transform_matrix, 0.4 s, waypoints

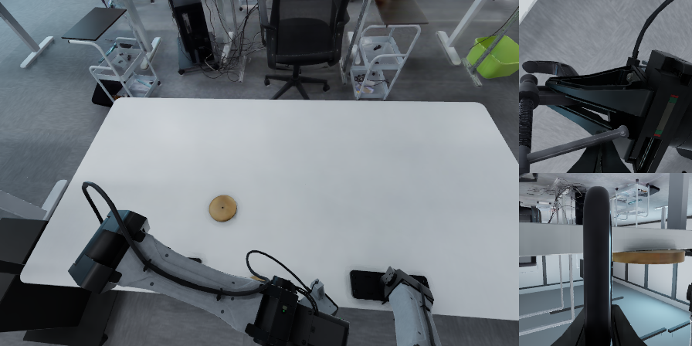R -115 -57 37, 83 47 -32, -49 87 -1, 13. L -129 -59 103, -24 -22 -95, -67 -67 33, 0. Camera -81 1 723, 50 8 -86, 8 -100 -4
right matrix: -0.275 -0.493 0.825 -0.115 -0.164 0.870 0.465 -0.057 -0.947 -0.007 -0.320 0.037; gripper: 0.013
left matrix: 0.705 -0.667 -0.243 -0.129 -0.709 -0.671 -0.217 -0.059 -0.018 0.325 -0.946 0.103; gripper: 0.000

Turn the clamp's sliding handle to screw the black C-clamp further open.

right matrix: -0.275 -0.492 0.826 -0.115 -0.165 0.870 0.464 -0.057 -0.947 -0.008 -0.321 0.037; gripper: 0.000
left matrix: 0.705 -0.667 -0.239 -0.104 -0.709 -0.668 -0.226 -0.083 -0.009 0.329 -0.944 0.102
